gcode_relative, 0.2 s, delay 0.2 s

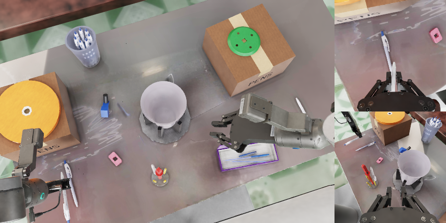R 260 -109 270, 42 71 -57, 86 -51 0, 17. L 286 280 94, 15 -17 -97, -21 -97 13, 9. Camera 117 51 1045, 27 -9 -96, -32 -95 0

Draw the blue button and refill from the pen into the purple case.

T1 G91 G1 X0.0 Y0.0 Z0.0 A0.0 B0.0 C0.0 S18.2
T2 G91 G1 X9.6 Y-25.9 Z18.2 A-7.2 B-3.1 C2.3 S0.0
